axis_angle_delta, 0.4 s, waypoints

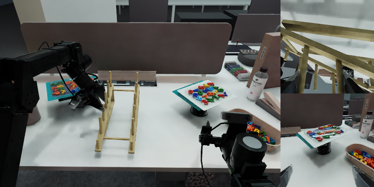R 247 -318 155, 99 -12 -7, -12 -99 -3, 88. L 389 90 134, -16 -57 -81, 99 -6 -15, 61. Camera -212 -47 581, 84 -1 -55, -1 -100 0

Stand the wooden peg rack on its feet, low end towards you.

right position: 0.0 0.0 0.0
left position: 0.0 0.2 -1.9; rotation: -0.80 0.17 -0.58 0.2; gripper: 3.9
